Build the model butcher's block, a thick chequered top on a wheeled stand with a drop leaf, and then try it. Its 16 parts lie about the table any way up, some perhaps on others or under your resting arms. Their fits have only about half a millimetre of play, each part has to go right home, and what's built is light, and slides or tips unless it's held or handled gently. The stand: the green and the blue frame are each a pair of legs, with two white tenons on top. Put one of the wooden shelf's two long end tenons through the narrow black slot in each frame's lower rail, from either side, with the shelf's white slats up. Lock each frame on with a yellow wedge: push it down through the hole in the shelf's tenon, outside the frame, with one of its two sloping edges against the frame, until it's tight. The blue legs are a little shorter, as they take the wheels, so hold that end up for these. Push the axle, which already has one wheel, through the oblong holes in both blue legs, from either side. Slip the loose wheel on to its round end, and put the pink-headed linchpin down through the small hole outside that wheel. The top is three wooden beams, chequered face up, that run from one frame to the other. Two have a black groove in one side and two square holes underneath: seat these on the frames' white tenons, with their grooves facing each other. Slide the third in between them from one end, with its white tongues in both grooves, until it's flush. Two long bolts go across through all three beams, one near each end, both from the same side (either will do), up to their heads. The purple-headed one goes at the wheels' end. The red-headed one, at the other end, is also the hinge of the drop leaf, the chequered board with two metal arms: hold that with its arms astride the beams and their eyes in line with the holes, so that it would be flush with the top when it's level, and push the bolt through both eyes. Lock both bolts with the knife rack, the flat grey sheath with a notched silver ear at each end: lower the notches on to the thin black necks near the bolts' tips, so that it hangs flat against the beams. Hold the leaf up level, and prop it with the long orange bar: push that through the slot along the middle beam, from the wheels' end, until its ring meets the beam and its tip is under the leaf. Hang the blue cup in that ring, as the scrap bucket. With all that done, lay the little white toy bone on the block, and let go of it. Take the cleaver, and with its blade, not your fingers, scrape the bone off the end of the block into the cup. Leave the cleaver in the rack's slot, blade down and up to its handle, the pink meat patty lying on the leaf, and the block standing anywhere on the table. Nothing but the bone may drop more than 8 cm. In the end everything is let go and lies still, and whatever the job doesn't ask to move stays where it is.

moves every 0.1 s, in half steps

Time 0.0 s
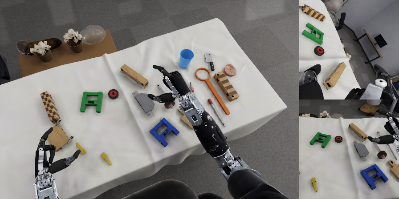C563 R501645347415520548516423561099e570668273 L425660295563490577426460555105e435676198

R539484510502508492500
R577470521506514487500
R601462527508520484490
R604462528508522479490
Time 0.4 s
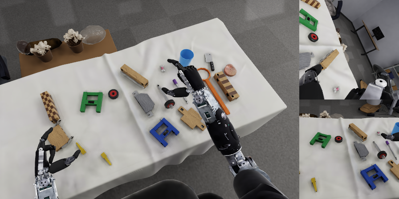C563 R517639351423526558515419557094e578665273 L425660295563490577426460555105e435676198

R604458528509524475489
R604458528511528474493
R606458528512530472490
R606460528512530472492
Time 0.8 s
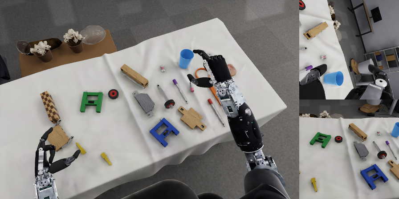C563 R539631358442535574509413548078e590658273 L425660295563490577426460555105e435676198

R604458528512530470489
R605460526512532470493
R605458526512530470490
R604460528510530472492
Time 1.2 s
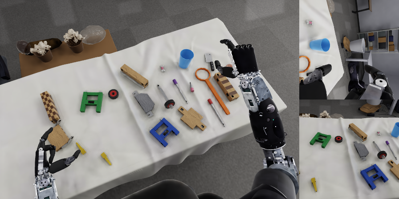C563 R561622363468537587500408539062e599650273 L425660295563490577426460555105e435676198

R606460528510530472491
R606460528509528473493
R606460528509526475492
R606460528508524477495
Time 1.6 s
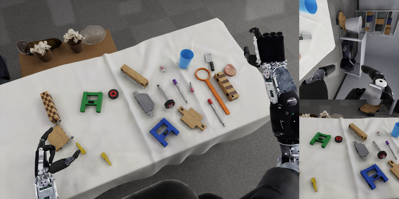C563 R580615369491535593491407534050e605642273 L425660295563490577426460555105e435676198

R593464525507522481494
R581468522507518483500
R544480512504510491500
R514492504
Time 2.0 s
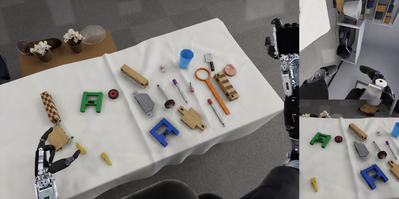C563 R596608373506531595484407532043e608635274 L425660295563490577426460555105e434676198

hold
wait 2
L504506524492502514489
L509512550483506526489
L511510559476508535489
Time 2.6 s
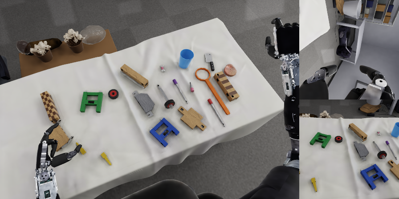C563 R596608373506531595484406532043e608635275 L426662301565506576433456560094e430674203

L511510559474508543494
L511510559471510548489
L511510561468512550491
L509508560467512553488
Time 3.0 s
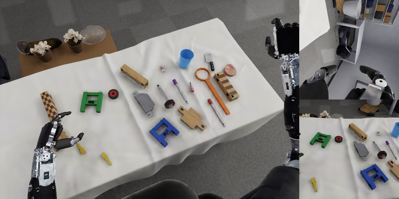C563 R596608373506531595484406532043e608635275 L428666313561546565455452576076e421667215

L509506560466512557492
L511506561466512557488
L511506561467512555491
L511504561467512553489
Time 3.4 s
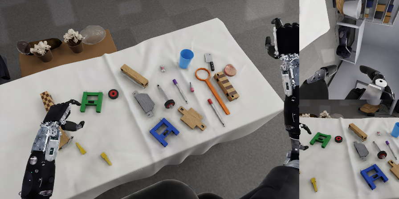C563 R596608373506531595484406532043e608635275 L430669325538582542481462591057e416655232

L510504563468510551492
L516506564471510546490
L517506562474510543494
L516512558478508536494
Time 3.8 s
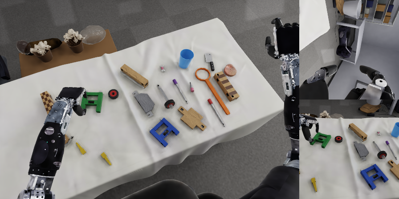C563 R596608373506531595484406532043e608635275 L432672338509597521498479598042e422643249

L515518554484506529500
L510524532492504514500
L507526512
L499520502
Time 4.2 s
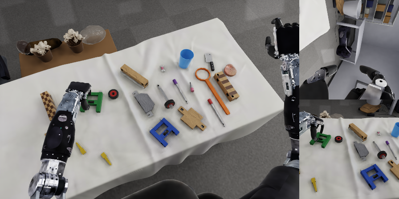C563 R596608373506531595484406532043e608635275 L434677343501599515501485599039e431637258

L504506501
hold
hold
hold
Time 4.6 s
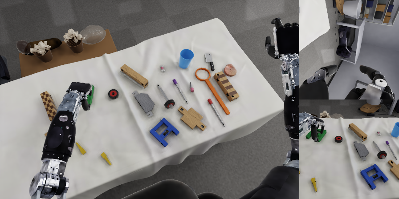C563 R596608373506531595484406532043e608635275 L434678343501599515501485599039e431637258

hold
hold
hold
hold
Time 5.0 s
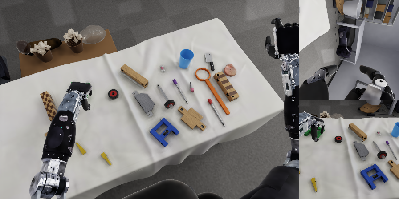C563 R596608373506531595484406532043e608636275 L434678343501599515502485599039e431638258

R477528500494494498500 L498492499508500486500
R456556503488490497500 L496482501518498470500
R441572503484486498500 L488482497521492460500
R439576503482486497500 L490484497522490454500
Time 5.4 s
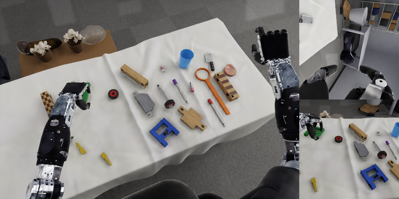C563 R587620374500539592480410539043e607638275 L434674344523593529494472596039e427641254

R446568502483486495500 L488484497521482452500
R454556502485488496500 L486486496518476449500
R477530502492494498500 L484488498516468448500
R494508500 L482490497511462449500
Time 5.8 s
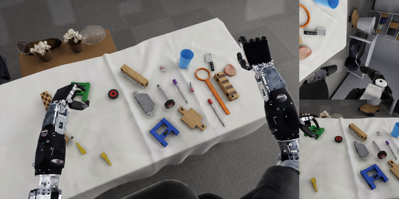C563 R580629374495547588475414544043e605640275 L431670344547574548463467587039e426648249

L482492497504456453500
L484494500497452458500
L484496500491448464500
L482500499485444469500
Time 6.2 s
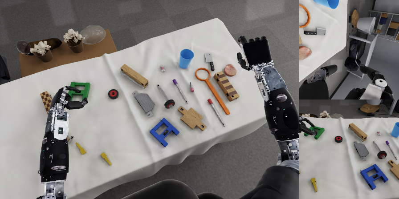C563 R579629374495547588475414544043e605640275 L428669344546563562430483569039e428654245

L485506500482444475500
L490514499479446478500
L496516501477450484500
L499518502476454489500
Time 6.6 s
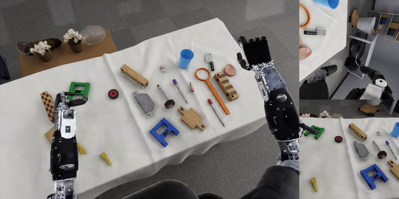C563 R579629374495547588475414544043e605640275 L424671344526569568406504533039e437656248

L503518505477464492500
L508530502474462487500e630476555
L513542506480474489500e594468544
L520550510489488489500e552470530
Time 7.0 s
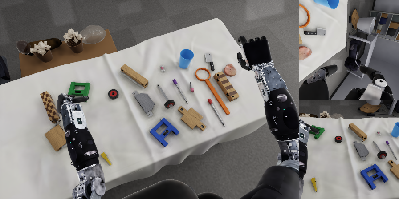C563 R579629374495547588475414544043e605640275 L424677345516576563401509513039e454654255

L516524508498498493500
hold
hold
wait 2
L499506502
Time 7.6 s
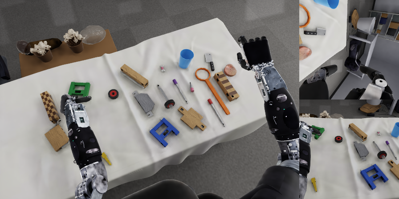C563 R580629374495547588475414544043e605640275 L425679346517576563401511513039e455652257

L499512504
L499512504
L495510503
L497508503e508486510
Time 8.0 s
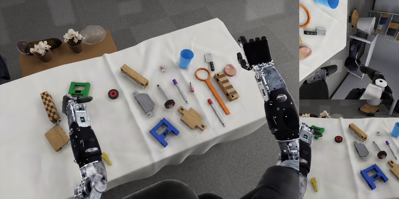C563 R580629374495547588475414544043e605640275 L425681347516576563401511513039e455651257

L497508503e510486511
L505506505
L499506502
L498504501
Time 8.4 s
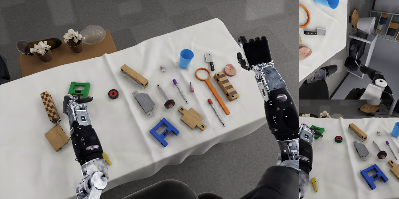C563 R580629374495547588475414544043e605640275 L425683348517576563402511513039e456649259

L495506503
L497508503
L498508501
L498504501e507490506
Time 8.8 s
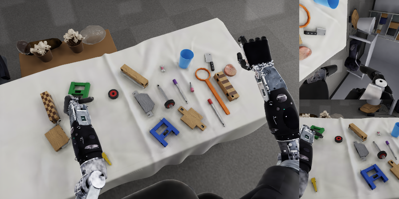C563 R580629374495547588475414544043e605640275 L425685348517576563401511513039e455648259

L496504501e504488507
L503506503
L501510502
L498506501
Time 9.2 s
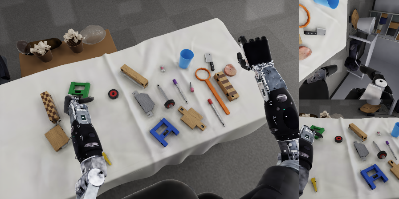C563 R580629374495547588475414544043e605640275 L425685349516576563401511513038e455646260

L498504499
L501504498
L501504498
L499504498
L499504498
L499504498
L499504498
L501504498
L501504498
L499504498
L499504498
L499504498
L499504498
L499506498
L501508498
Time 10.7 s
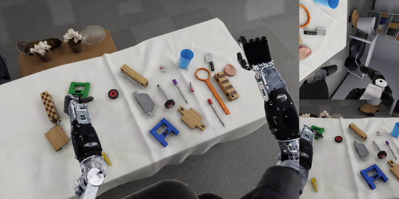C563 R580629374495547588475414544042e605640275 L425685349517575564401511513038e455646260

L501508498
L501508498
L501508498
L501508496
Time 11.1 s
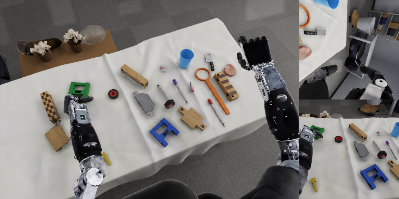C563 R580629374495547588475414544042e605640275 L425685349516575564401510513036e454646260

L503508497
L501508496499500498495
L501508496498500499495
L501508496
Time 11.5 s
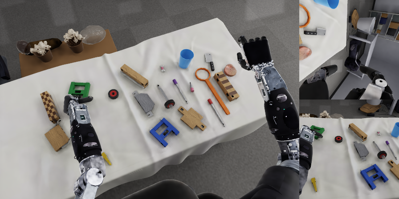C563 R580629374495547588475414544042e605640275 L425685349517575564401511513035e454646260

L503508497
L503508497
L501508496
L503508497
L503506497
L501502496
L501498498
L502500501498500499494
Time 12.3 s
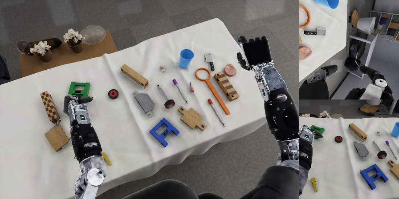C563 R580629374495547588475414544042e605640275 L425685349517575563401511513032e454646260

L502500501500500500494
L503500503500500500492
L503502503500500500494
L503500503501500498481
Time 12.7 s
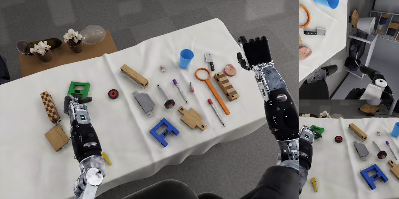C563 R580629374495547588475414544042e605640275 L425686349516576563401511512018e454646260

L503498503501500498483
L503496503500500500490
L503496503500502500490
L501496502500502500490
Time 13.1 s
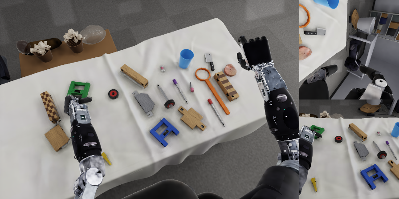C563 R580629374495547588475414544042e605640275 L425686349517576563401512512016e454646261

hold
hold
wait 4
L500484500
L501470498
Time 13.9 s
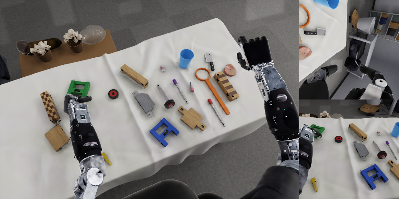C563 R580629374495547588475414544042e605640275 L425684349518576563402512513016e455646261

L504454493
L506446487
L503468490
L501492496e515498500
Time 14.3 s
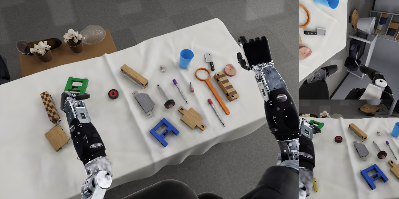C563 R580629374495547588475414544042e605640275 L426676347517576563402511513016e460648260

Le510496503
L501496502
hold
hold
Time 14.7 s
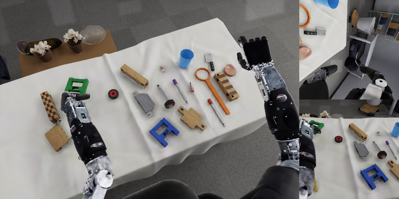C563 R580629374495547588475414544042e605640275 L426676347517576563402512513016e461648260

hold
hold
L507496487513504497490
Re500502500 L507496487513504497490e523524485
Re500502500 L506508491e504516491
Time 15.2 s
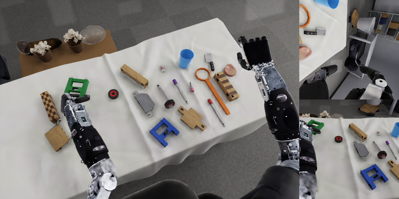C563 R580629374495547588475414544042e605640275 L427675346519572567402512516016e463651258

Re500500500 Le493510494
L506498487513504497490
Re500500500 L506498487511504499490e513522483
Re500500500 L506508491e501514490
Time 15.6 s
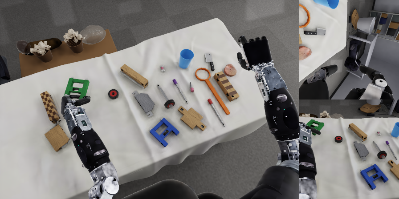C563 R580629374495547588475414544042e605640275 L428675345521568570402511518016e464653256

Re500500500 Le491510494
Re500500500 L497504497e489510493
L506498487516506496490
Re500500500 L507498487516506496490e509522482
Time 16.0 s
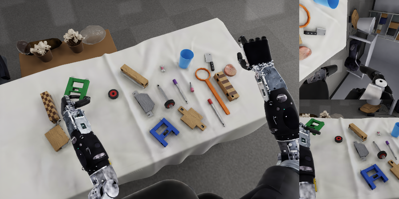C563 R580629374495547588475414544042e605640275 L428673344523564573403511521015e464656254

Re500500500 L504506493e495516486
L510496486515508498490
Re500500500 L506498485515506498490e505522481
L513502481518514494490
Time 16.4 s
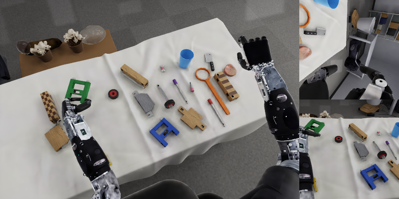C563 R580629374495547588475414544042e605640275 L430673341529555578405511528015e465660250

Re500500500 L509496488516512496490e497520481
L511500480518514494490
L517492475527532493490
L518496470527540491490
